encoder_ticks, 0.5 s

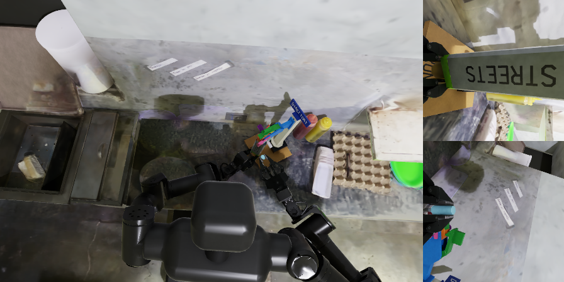R joints 65 -52 -17 -154 -17 -4 -9, 319 -163 362, 85 52 1, 49 -80 34, 13. L joints -27 15 -78 -79 38 0 18, 433 -177 77, 65 -71 -29, -74 -68 1, 24. Camera 37 29 1284, 34 2 -94, 8 -100 1
2782,1451,1849,298,1857,2004,1941,13,1739,2214,1164,1148,2478,2048,2257,24

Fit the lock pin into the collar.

2782,1451,1849,298,1857,2004,1941,0,1669,2287,1145,1104,2513,2105,2089,0
